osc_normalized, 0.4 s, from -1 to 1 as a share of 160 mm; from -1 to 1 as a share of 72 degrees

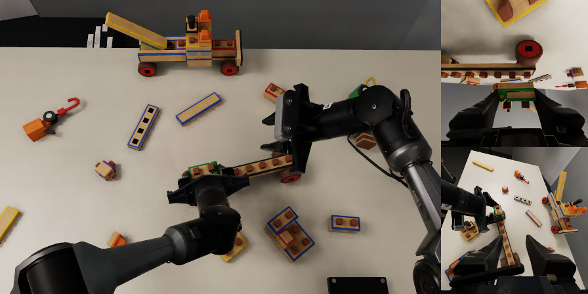R 344 -95 224, 20 65 -73, 98 -10 18, 44. L 308 32 106, 72 14 -68, -22 97 -3, 63. Camera 9 5 865, 43 -1 -90, 0 -100 1

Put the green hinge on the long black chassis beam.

[0.000, 0.000, 0.000, 0.000, 0.000, 0.000, 0.08, 0.003, 0.001, -0.004, 0.000, 0.000, 0.000, -0.01]
